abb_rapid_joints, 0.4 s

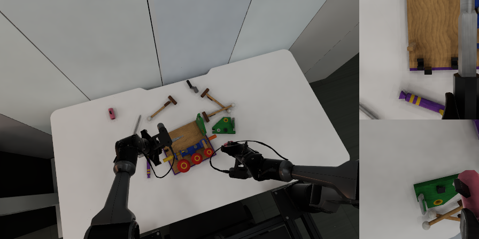R joints 45 103 -40 -61 31 -47, 259 -134 128, 51 -4 -86, 42 88 21, 21. L joints -21 113 -69 -20 47 81, 351 158 122, 4 -29 -96, -99 -11 -1, 22. Camera 197 119 916, 29 -10 -95, -33 -94 0
T_ROB_R: MoveAbsJ [44.7,102.8,-39.6,-61.1,31.4,-47.2], vmax, fine, tool0;
T_ROB_R: g_MoveTo 20.8;
T_ROB_L: MoveAbsJ [-20.8,113.3,-69.3,-19.7,47.3,80.6], vmax, fine, tool0;
T_ROB_L: g_MoveTo 21.8;

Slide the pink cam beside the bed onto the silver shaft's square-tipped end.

T_ROB_R: MoveAbsJ [37.5,103.0,-43.9,-60.2,12.7,-45.9], vmax, fine, tool0;
T_ROB_R: g_MoveTo 0.0;
T_ROB_L: MoveAbsJ [-21.5,115.1,-68.2,-16.9,45.9,78.0], vmax, fine, tool0;
T_ROB_L: g_MoveTo 0.0;
